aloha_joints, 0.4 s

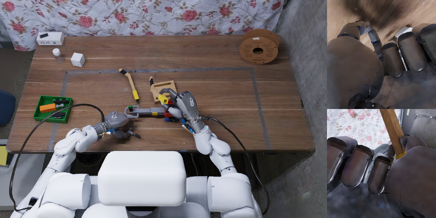R joints -66 -23 -13 -94 -51 46 -36, 457 -20 267, 44 89 -14, -67 23 -70, 12, tips -49 -153 231, -48 -175 232, -23 -145 131, -4 -146 130, 13 -153 123. L joints 74 41 6 -111 50 -25 -17, 404 129 24, -2 -26 -97, 96 -27 5, 9, tips -54 163 214, -56 181 214, -29 158 121, -10 158 117, 5 162 110. Camera -166 -42 1252, 50 1 -87, 1 -100 0
[1.292, 0.711, 0.103, -1.937, 0.875, -0.432, -0.300, 0.09, -0.054, 0.163, 0.214, -0.056, 0.181, 0.214, -0.029, 0.158, 0.121, -0.010, 0.158, 0.117, 0.005, 0.162, 0.110, -1.147, -0.399, -0.222, -1.648, -0.897, 0.798, -0.636, 0.13, -0.049, -0.153, 0.231, -0.048, -0.175, 0.232, -0.023, -0.145, 0.131, -0.004, -0.146, 0.130, 0.013, -0.153, 0.123]

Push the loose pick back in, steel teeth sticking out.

[1.282, 0.747, 0.067, -2.075, 0.908, -0.405, -0.354, 0.00, -0.054, 0.163, 0.214, -0.056, 0.181, 0.214, -0.029, 0.158, 0.121, -0.010, 0.158, 0.117, 0.005, 0.162, 0.110, -1.147, -0.399, -0.222, -1.648, -0.897, 0.798, -0.636, 0.00, -0.049, -0.153, 0.231, -0.048, -0.175, 0.232, -0.023, -0.145, 0.131, -0.004, -0.146, 0.130, 0.013, -0.153, 0.123]
